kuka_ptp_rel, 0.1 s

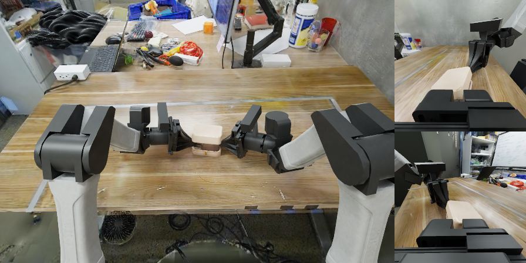R joints 11 114 47 48 -48 -13, 419 -51 42, 49 84 -22, 86 -51 -2, 0. L joints -7 124 66 25 69 33, 435 45 31, 18 -97 -19, -98 -18 -2, 0. Camera -77 18 620, 70 2 -72, -1 -100 -3

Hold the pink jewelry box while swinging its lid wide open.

R: PTP_REL {A1 0.42, A2 -0.97, A3 1.05, A4 -2.90, A5 1.11, A6 -0.33}
